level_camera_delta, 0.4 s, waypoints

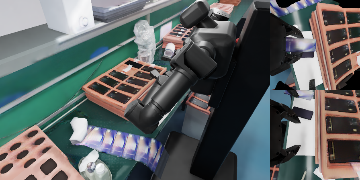R 261 761 1036, -23 97 -9, 55 21 81, 96. L 134 740 826, -24 92 30, 75 -2 66, 69. Camera 839, 0 62 79, 100 0 0

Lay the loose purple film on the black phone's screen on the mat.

R500500500500500500499 L510538519500503502489
